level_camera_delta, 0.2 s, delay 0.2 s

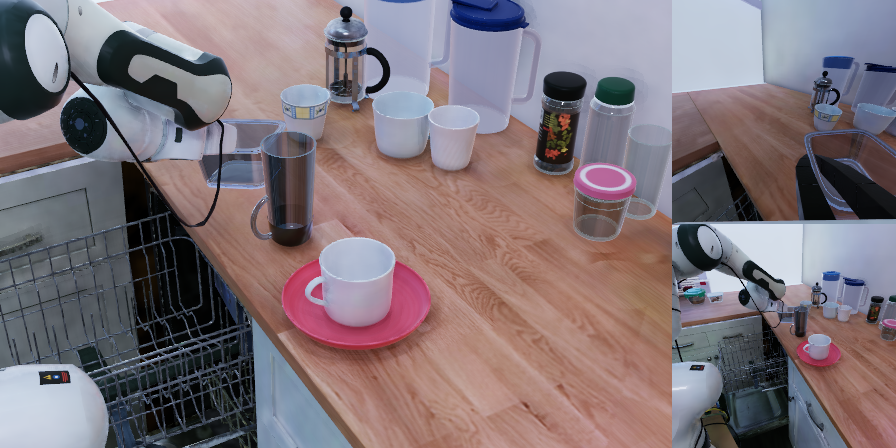R -210 714 1320, 30 49 82, 95 -6 -30, 11. Camera 798, 0 55 83, 100 0 0

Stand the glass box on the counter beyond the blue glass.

R503497500501501500489
